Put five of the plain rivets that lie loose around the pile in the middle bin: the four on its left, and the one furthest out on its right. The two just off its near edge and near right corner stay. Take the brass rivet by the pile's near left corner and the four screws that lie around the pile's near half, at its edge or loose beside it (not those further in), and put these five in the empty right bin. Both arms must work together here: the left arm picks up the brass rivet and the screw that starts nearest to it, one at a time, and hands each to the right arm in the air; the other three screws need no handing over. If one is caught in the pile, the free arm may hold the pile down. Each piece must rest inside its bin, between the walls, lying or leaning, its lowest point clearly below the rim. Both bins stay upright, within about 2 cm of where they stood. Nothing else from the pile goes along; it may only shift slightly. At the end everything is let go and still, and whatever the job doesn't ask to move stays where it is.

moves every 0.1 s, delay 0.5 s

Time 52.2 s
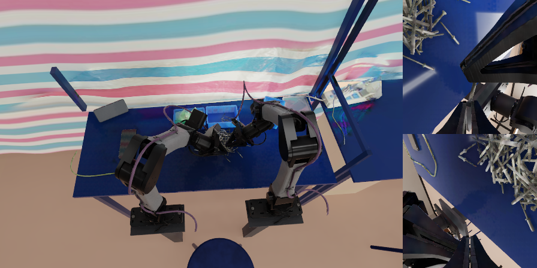C562 R521722355421557476559580495002 L519724346578561488561421495004

R499497504498504501500 L501499498
R499497502497504501500 L501499498
R499497501497504501500 L501499498
R498497500497505501500 L501498498
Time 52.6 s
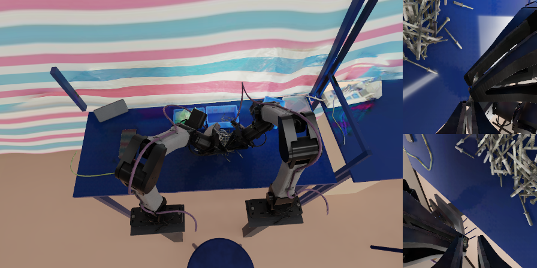C562 R521722352423558474561579498012 L519724347578562490562422494004

R498497501497505501500 L502498498
R498497504497505501500 L502498499
R497498507497505501487 L502498499
R497498508497505501487 L502498498
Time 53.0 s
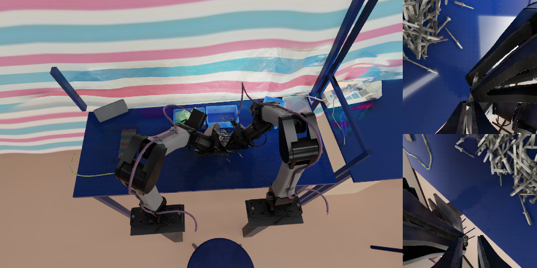C562 R522722351423559474561579499012 L519724347578562490562422494004

R497498509497505501500 L502498498
R497498509498505501500 L501499497
R497499510498505501500 L501499497
R497499510498505501500 L501499496
